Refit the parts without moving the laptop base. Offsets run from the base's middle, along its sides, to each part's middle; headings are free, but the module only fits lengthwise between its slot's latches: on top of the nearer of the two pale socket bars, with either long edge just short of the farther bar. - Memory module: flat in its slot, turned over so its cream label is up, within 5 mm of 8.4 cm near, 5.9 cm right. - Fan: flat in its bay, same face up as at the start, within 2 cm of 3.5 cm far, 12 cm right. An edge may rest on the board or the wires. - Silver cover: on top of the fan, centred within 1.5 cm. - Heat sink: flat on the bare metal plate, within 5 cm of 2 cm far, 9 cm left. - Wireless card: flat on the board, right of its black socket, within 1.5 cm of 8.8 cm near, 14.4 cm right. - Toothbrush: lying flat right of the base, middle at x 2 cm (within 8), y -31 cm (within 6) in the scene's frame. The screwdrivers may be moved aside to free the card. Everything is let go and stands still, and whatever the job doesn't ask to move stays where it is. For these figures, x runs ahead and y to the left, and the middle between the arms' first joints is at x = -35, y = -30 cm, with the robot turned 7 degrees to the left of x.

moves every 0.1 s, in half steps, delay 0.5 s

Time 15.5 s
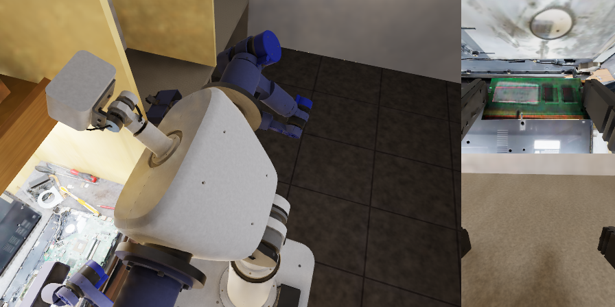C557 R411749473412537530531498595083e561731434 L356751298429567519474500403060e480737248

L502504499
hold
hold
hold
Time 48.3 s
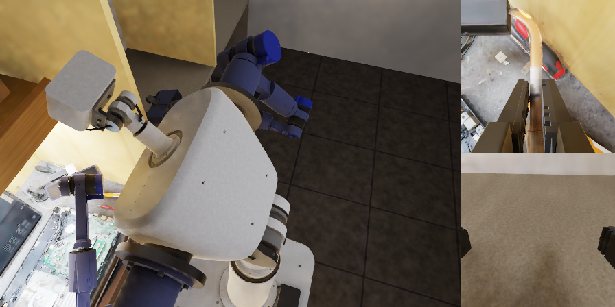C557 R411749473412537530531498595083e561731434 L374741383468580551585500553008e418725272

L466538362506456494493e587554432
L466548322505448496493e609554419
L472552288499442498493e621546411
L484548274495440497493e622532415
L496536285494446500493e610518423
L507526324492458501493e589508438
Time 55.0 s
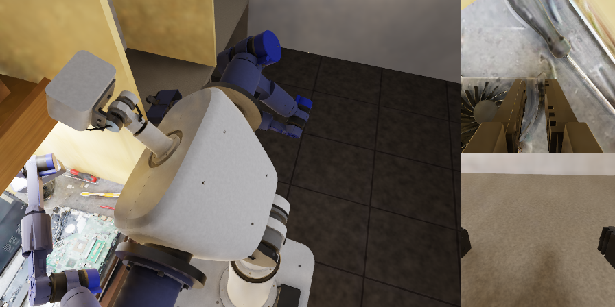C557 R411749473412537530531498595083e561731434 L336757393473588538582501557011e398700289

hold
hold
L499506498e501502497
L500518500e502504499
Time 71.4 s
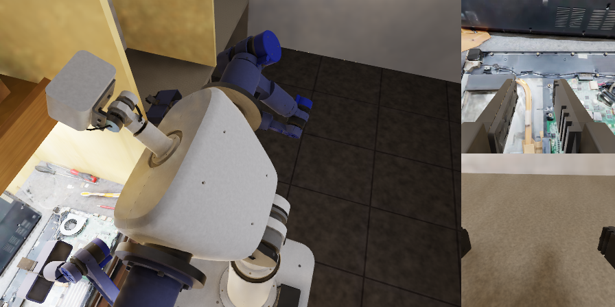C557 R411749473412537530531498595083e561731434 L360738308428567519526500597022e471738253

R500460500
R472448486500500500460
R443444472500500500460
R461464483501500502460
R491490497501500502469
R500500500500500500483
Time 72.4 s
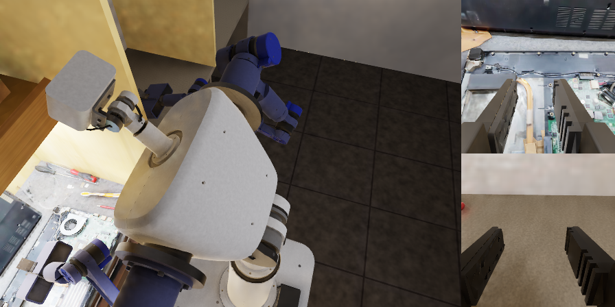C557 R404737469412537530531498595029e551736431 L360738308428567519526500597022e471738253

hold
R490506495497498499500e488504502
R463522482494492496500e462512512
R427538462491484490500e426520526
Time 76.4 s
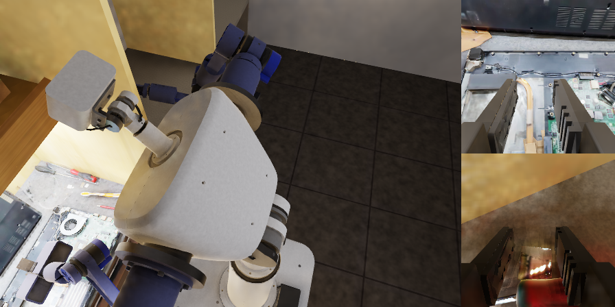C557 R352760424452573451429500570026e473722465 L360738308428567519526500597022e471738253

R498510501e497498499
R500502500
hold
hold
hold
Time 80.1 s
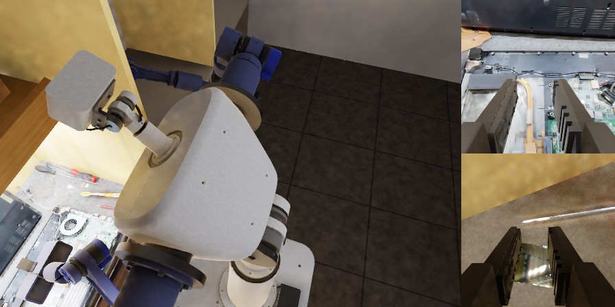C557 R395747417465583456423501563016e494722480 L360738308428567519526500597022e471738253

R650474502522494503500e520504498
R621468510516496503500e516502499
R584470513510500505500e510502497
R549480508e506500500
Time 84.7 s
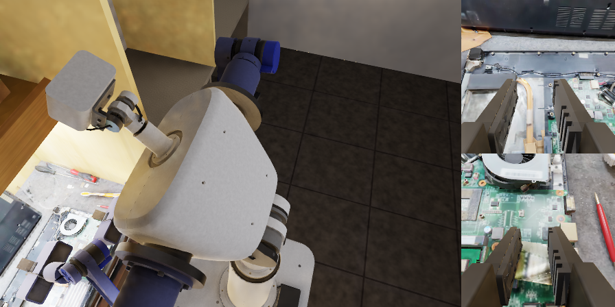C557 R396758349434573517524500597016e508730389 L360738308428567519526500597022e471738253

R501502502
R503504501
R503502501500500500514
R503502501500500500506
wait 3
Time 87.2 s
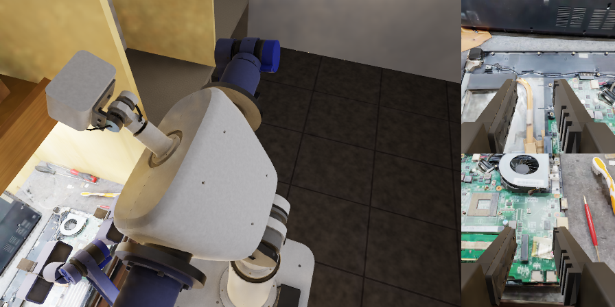C557 R400744346434573517525499597023e510728383 L360738308428567519526500597022e471738253

hold
hold
hold
hold
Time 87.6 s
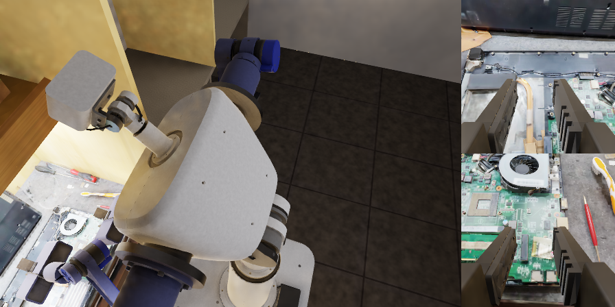C557 R400744346434573517525499597023e510728383 L360738308428567519526500597022e471738253

done
